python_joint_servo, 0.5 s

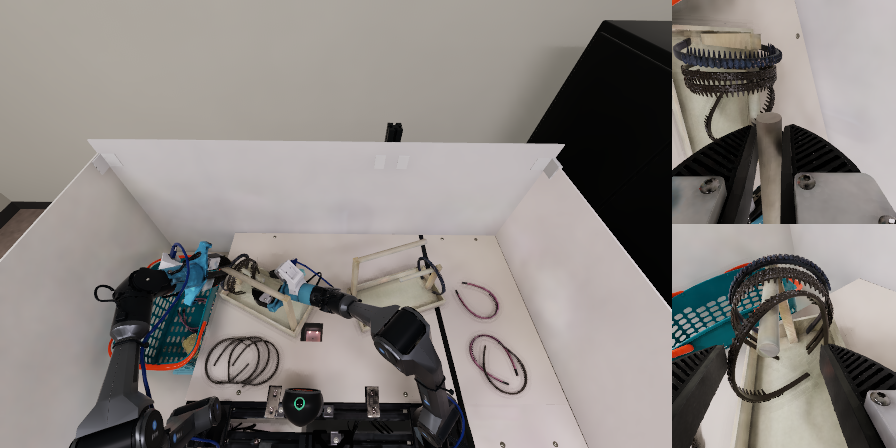R joints 44 118 -70 -46 -30 48, 348 183 128, 36 87 -34, 87 -45 -22, 71. L joints 17 71 -63 -35 57 -34, 334 273 242, 63 -31 -72, 64 -31 70, 17. Camera -61 -38 923, 64 0 -77, 1 -100 1
right.servo_j([0.775, 2.054, -1.224, -0.801, -0.517, 0.836])
right.gripper.move(0.071)
left.servo_j([0.292, 1.236, -1.100, -0.619, 1.002, -0.597])
left.gripper.move(0.017)

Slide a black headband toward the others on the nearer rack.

right.servo_j([0.781, 2.093, -1.298, -0.838, -0.492, 0.878])
right.gripper.move(0.079)
left.gripper.move(0.000)
